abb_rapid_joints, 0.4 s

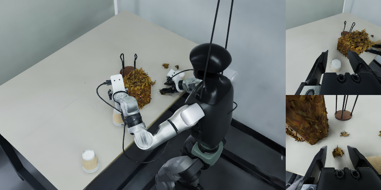R joints -2 -3 4 -41 4 65 5, 291 -106 41, 83 19 -53, 22 -98 0, 51. L joints -44 73 1 -11 -70 64 -18, 345 171 210, 71 -50 -49, -57 -82 1, 49. Camera -321 786 1145, 44 -52 -73, -76 -65 0
T_ROB_R: MoveAbsJ [-2.3,-2.5,4.3,-40.7,3.5,65.0,4.9], vmax, fine, tool0;
T_ROB_R: g_MoveTo 51.0;
T_ROB_L: MoveAbsJ [-43.5,73.1,0.9,-10.9,-69.6,64.4,-17.6], vmax, fine, tool0;
T_ROB_L: g_MoveTo 49.3;

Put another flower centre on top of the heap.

T_ROB_R: MoveAbsJ [2.4,-0.4,6.3,-34.5,1.8,53.9,1.8], vmax, fine, tool0;
T_ROB_R: g_MoveTo 45.6;
T_ROB_L: g_MoveTo 49.9;
